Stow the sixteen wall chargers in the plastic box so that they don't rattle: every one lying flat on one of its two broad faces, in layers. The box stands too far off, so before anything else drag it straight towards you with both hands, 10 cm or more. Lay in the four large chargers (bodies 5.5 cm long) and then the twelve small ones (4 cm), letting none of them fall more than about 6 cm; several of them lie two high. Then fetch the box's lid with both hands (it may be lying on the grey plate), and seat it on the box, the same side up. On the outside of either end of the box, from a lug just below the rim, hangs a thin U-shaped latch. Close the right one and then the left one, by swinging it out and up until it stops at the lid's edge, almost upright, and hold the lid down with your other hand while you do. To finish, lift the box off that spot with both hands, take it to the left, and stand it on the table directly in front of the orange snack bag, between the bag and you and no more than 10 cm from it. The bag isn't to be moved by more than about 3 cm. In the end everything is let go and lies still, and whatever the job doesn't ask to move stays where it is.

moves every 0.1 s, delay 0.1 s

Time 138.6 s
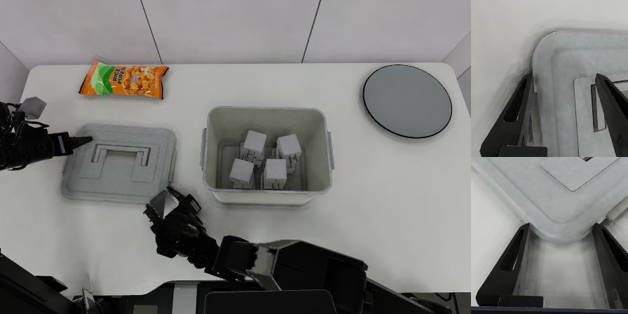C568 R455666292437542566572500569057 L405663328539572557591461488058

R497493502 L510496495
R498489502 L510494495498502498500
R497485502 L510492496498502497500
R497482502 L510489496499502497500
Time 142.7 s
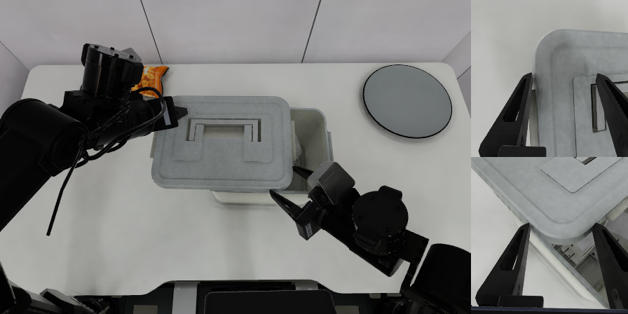C568 R522620288435542563570501571057 L472620321534574557592461496059

R542510500 L553504497504504499500
R532511500501500500500 L544505498503503498500
R526511500 L537505498502503497500
R513507500 L525500499502503497500
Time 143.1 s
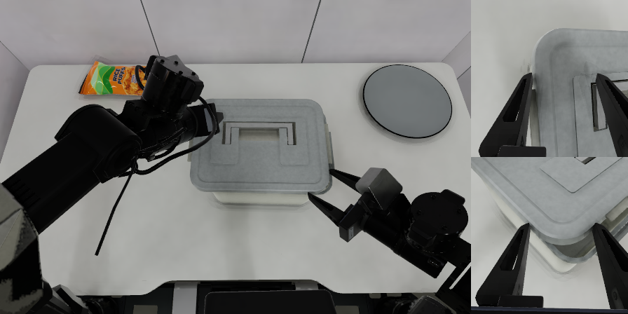C568 R538624288435541564570499572057 L487623320534573559592462494059

R504503500 L515497500502503498500
L510494500502502498500
R498501500 L509493500502502497500
R498501500 L509494500502502497500
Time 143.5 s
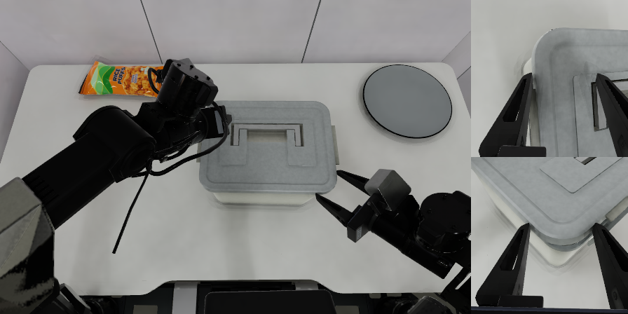C568 R540625288435541564570499571057 L490624320534574559592463494059

R498501500 L509494500502502497500
R498501500 L508495499501502498500
R498501500 L508496499501502498500
R498501500 L507497499
